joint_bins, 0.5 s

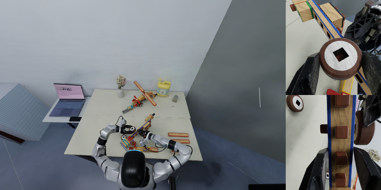R joints -83 -77 86 -33 4 2 4, 282 3 196, 44 82 -37, 29 26 92, 31. L joints -51 55 -10 -5 -62 61 -55, 292 56 215, 12 -94 -31, -90 -23 36, 52. Camera -57 -44 1066, 65 2 -76, 3 -100 -1

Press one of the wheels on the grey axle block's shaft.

127 128 125 127 128 129 125 0 133 127 127 126 127 128 131 32
